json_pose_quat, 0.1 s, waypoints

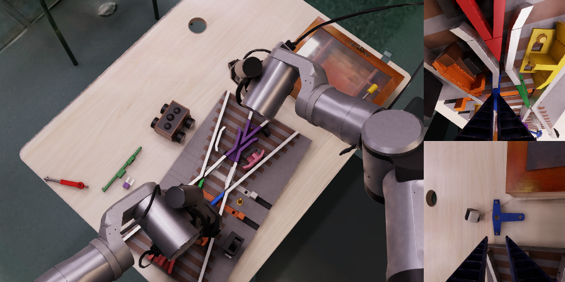R 557 -366 47, 45 -19 -87, -85 -37 -37, 30. L 346 -148 31, 8 -33 -94, 97 25 0, 7. Camera 169 -56 1024, 29 -16 -94, -48 -88 0
{"right": {"position": [0.557, -0.366, 0.047], "rotation": [0.057, -0.791, 0.557, -0.248], "gripper": 0.030}, "left": {"position": [0.346, -0.148, 0.031], "rotation": [0.135, 0.605, 0.777, -0.104], "gripper": 0.007}}

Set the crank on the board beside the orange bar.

{"right": {"position": [0.558, -0.366, 0.041], "rotation": [0.055, -0.788, 0.560, -0.250], "gripper": 0.032}, "left": {"rotation": [0.135, 0.605, 0.778, -0.104], "gripper": 0.003}}
